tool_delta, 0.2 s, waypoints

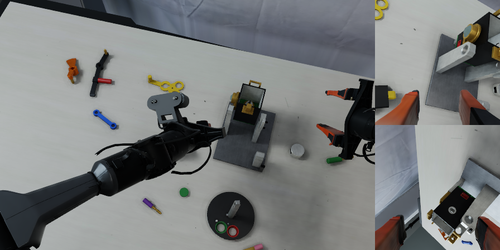R 307 693 359, -43 64 64, -14 65 -75, 70. L 24 732 332, 38 74 55, 91 -42 -7, 38. Camera 895, 0 91 42, 100 0 0

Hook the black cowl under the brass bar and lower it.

R499500500500501500499 L491471471521496510501
